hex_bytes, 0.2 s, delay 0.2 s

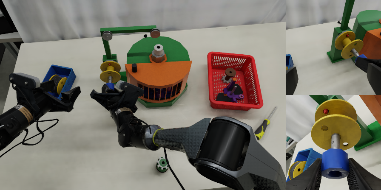R -123 603 377, -39 35 85, 70 71 3, 30. L -241 517 333, 39 42 82, 92 -16 -36, 87. Camera 716, -2 86 51, 100 2 0

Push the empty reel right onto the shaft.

82B80084C80B812803CF78008008008008008001F1
